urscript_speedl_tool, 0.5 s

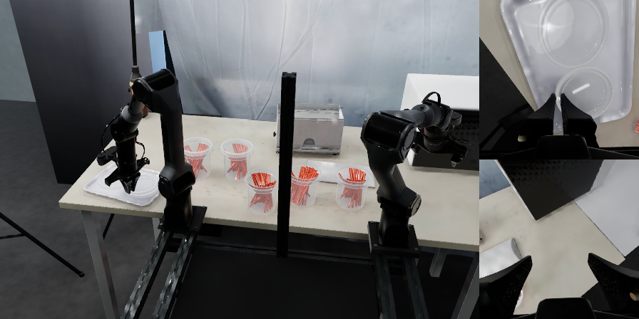R 574 644 1089, 38 81 44, 76 0 -65, 100. L -358 805 1153, -8 100 6, 62 0 79, 10. Camera 836, 0 52 86, 100 0 0

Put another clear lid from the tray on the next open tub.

speedl(in_tool([0.000, 0.000, 0.000, 0.00, 0.00, 0.00]), a=5) # right
rq_move(0) # right
speedl(in_tool([0.006, 0.012, -0.055, 0.00, 0.00, 0.05]), a=5) # left
rq_move(255) # left
